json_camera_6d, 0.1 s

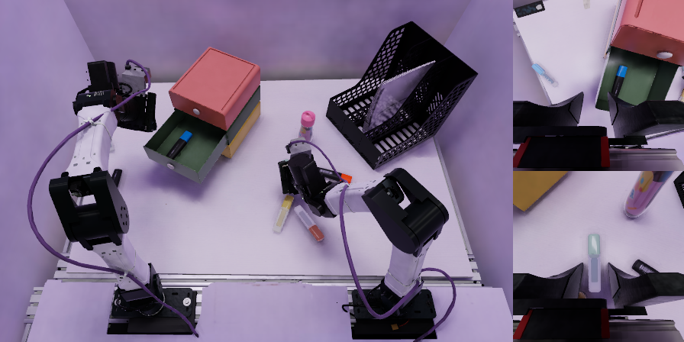R 109 15 1088, -22 -40 89, 96 -25 13, 50. L -305 -132 988, 20 -14 97, 97 19 -17, 50. Camera 972, -1 -50 -86
{"right": {"position": [0.109, 0.015, 1.088], "rotation": [-0.169, -0.883, -0.437, 0.960, -0.247, 0.128], "gripper": 0.050}, "left": {"position": [-0.305, -0.132, 0.988], "rotation": [0.162, -0.971, -0.173, 0.966, 0.192, -0.172], "gripper": 0.050}}

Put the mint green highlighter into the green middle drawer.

{"right": {"position": [0.106, 0.017, 1.088], "rotation": [-0.182, -0.883, -0.434, 0.955, -0.263, 0.135], "gripper": 0.050}, "left": {"position": [-0.393, -0.150, 1.026], "rotation": [-0.133, -0.978, -0.161, 0.990, -0.137, 0.018], "gripper": 0.050}}
